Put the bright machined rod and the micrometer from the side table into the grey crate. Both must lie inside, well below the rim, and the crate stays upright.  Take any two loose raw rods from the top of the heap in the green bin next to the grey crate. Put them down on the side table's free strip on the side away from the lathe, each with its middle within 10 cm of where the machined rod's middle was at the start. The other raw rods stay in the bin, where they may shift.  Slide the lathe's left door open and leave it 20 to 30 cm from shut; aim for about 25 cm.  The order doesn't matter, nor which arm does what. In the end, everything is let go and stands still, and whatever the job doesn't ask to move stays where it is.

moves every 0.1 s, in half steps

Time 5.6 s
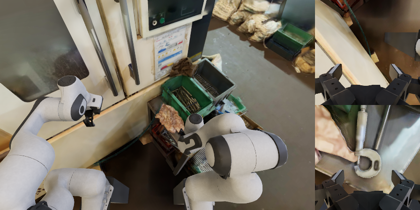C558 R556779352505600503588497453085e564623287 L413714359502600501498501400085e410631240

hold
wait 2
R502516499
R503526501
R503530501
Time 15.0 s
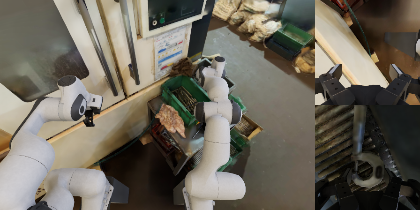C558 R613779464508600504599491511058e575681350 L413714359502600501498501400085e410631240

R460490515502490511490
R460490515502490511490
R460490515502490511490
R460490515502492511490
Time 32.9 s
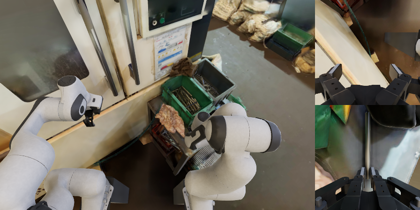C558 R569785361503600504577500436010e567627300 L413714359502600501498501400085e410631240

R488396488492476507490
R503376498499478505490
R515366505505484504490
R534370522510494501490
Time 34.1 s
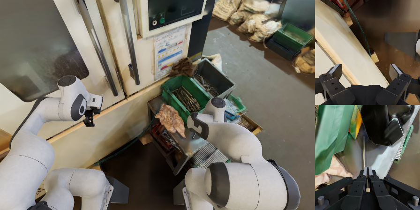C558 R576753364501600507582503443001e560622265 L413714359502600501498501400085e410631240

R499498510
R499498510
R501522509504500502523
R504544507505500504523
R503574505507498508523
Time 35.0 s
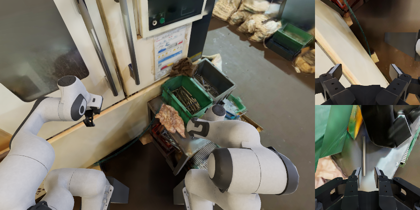C558 R576764364498599512583508445025e564622275 L413714359502600501498501400085e410631240

R494576517500502504500
R494568517
R498552515
R499544517501502502500
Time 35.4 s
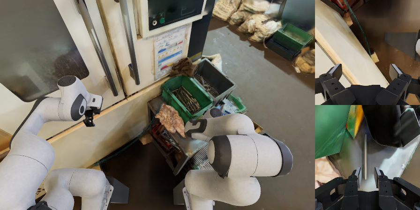C558 R575771365497599512583510444025e565623284 L413714359502600501498501400085e410631240

R499538522
R497538523
R497538523
R499540522500502500500
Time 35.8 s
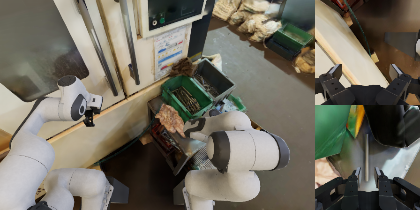C558 R574774365497599514582511444025e565623289 L413714359502600501498501400085e410631240

R500540523
R499540522
R498534520
R498530520
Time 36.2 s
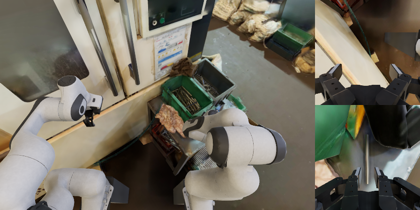C558 R574776366497599514582511444025e565624292 L413714359502600501498501400085e410631240

R500524519
R499522517
R499520517
R498520515
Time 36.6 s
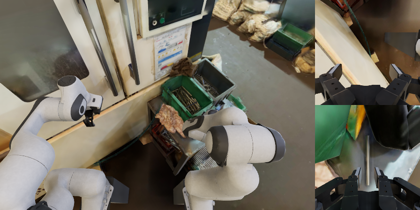C558 R574777367497599514582511444025e566625294 L413714359502600501498501400085e410631240

R498520513
R500520507
R499514503
R500508500
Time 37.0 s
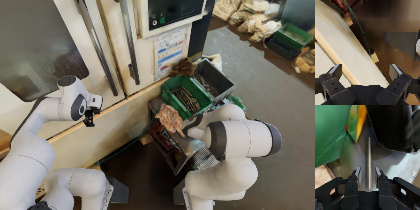C558 R574779368497599514582510444025e566626298 L413714359502600501498501400085e410631240

hold
R499494498
R499492498
R501492497
R501492497
R501492497
R501492497
R501492497
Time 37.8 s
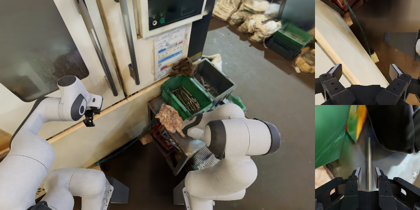C558 R574780369497599513582510443025e566626299 L413714359502600501498501400085e410631240

R501492497
R500494496
R499496494
R499500491
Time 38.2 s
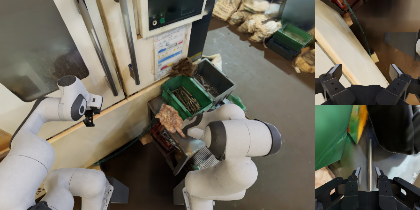C558 R574779369497599514582511444025e566626298 L413714359502600501498501400085e410631240

R499502491
R500502493
R500500496
hold
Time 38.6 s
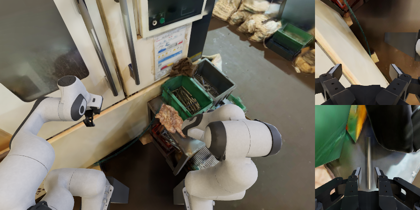C558 R574779368497599514582510443025e566626298 L413714359502600501498501400085e410631240

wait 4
R500504500499498498500
R500508500
R501518497
R500526496
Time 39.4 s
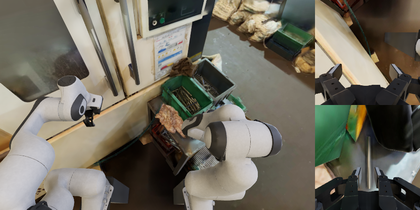C558 R574779368497599513582510444025e566626297 L413714359502600501498501400085e410631240

R500526496
R503532501
R506536506
R508540509
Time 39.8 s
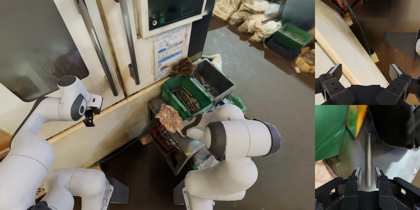C558 R573780367496599513582510444025e565626298 L413714359502600501498501400085e410631240

R508540509
R507538512
R507532512
R505528513
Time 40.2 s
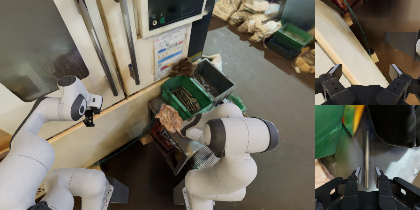C558 R573783366497599513583510444025e566627301 L413714359502600501498501400085e410631240

R505526516
R505524516
R505524516
R505524516
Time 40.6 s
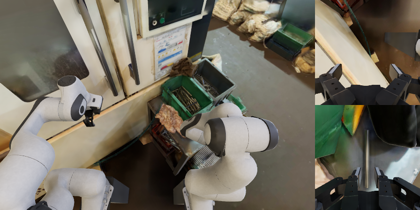C558 R573783365497599513583510444025e566627301 L413714359502600501498501400085e410631240

R506526518
R506526518
R504526514
R503524512
